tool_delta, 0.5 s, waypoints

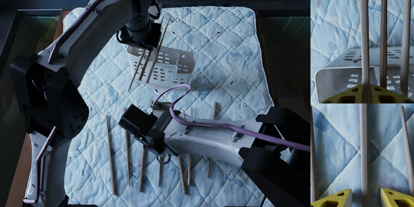R 6 685 223, 2 94 34, 100 0 -4, 28. L -38 536 443, 7 96 27, 96 0 -28, 5. Camera 698, -2 90 44, 100 2 0

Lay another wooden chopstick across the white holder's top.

R500500500500499500472 L500501497501501500515
